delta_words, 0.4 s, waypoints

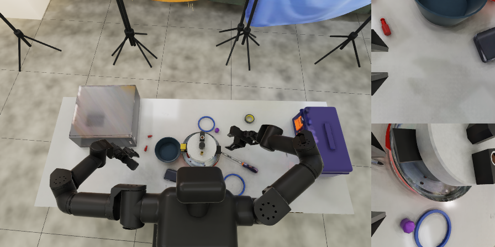R 255 1295 415, -58 80 13, 26 3 97, 73. L -313 1324 318, 32 95 5, -60 24 -77, 29. Camera 1404, 0 92 38, 100 0 0

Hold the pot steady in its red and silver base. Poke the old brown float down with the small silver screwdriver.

R left 19 up 27 near 52 tipaway 3 ccw 12 tipleft 8 open 1 L left 101 down 7 away 11 tipaway 1 cw 11 tipleft 8 open 1
